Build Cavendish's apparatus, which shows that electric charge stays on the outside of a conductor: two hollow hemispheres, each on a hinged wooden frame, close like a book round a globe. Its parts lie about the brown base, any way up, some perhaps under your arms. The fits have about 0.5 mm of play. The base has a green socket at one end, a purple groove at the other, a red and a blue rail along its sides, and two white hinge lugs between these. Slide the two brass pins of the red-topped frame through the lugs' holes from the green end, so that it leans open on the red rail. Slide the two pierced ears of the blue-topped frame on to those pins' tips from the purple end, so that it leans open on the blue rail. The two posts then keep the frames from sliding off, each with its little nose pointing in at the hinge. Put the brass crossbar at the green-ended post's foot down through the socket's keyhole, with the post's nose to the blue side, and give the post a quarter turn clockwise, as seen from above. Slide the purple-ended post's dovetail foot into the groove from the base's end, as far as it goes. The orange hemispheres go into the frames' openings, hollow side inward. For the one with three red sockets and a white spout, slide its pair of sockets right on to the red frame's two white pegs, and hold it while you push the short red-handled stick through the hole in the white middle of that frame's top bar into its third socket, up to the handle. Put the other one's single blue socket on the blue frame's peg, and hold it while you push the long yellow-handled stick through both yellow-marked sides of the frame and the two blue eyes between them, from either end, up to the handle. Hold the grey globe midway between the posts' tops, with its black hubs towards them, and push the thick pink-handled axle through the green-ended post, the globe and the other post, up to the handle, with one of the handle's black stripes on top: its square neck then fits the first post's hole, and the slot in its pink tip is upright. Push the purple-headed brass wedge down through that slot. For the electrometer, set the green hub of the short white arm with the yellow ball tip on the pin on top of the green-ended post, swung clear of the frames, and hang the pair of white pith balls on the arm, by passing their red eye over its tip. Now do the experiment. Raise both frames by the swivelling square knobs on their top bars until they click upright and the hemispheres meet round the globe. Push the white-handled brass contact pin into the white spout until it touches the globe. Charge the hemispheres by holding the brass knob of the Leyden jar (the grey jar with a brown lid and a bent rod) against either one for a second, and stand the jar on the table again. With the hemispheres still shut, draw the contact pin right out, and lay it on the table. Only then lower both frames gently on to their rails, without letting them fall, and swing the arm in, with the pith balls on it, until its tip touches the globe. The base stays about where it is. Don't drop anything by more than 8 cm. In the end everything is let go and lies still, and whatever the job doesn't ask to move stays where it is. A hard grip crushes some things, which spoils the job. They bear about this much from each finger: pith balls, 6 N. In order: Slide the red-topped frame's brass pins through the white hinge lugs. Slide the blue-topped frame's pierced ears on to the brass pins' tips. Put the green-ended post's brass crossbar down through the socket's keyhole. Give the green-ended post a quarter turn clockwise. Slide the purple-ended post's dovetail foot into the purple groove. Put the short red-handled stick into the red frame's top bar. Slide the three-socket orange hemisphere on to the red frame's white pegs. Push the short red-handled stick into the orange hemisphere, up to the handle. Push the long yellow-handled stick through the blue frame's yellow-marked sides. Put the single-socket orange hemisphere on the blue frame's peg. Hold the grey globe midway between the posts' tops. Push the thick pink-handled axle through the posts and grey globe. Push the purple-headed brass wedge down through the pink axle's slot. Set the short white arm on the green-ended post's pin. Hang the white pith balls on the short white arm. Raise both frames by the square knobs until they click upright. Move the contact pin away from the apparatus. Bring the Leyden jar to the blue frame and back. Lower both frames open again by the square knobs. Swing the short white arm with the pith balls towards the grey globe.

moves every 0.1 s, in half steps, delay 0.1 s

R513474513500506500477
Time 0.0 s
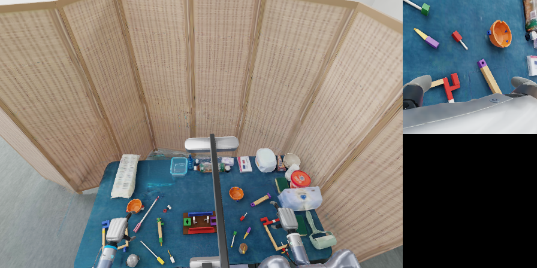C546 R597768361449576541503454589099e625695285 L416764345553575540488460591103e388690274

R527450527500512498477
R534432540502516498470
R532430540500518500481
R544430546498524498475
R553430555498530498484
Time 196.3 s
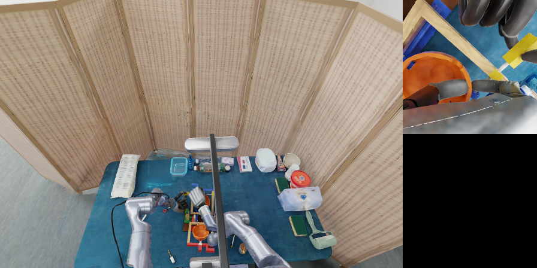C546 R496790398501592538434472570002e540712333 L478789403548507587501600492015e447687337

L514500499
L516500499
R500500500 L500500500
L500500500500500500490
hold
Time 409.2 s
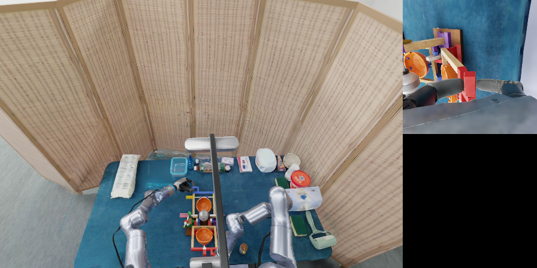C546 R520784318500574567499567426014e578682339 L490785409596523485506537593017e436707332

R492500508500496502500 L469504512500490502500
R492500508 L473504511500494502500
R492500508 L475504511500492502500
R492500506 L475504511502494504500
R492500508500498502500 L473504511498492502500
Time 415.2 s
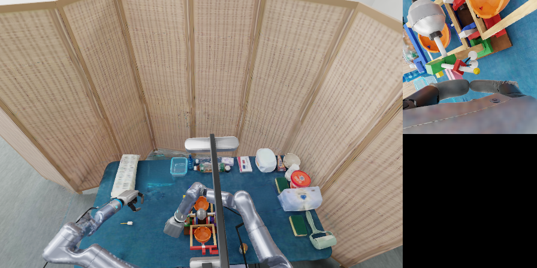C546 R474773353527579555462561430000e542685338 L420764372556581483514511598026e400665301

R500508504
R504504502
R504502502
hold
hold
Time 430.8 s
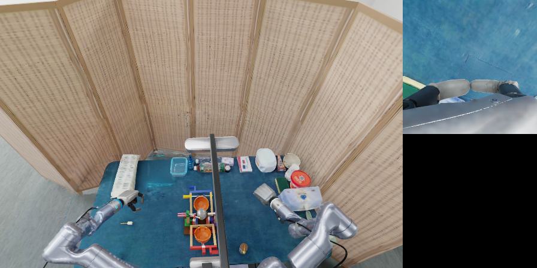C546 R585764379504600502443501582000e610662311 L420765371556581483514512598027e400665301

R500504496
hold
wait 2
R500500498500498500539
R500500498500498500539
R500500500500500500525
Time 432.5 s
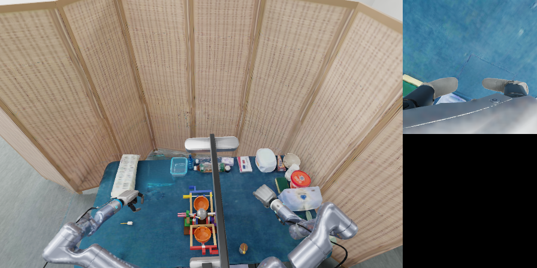C546 R585765378504600501443501582032e610662311 L420765371556581483514512598027e400665301

hold
hold
hold
hold
hold
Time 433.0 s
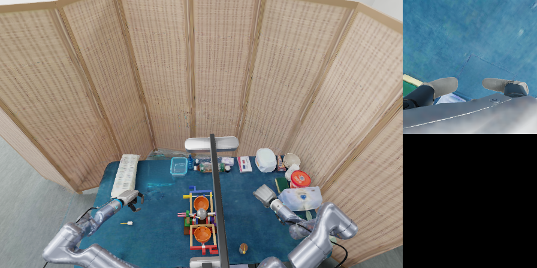C546 R585765378504600501443501582032e610662311 L420765371556581483514512598027e400665301

done
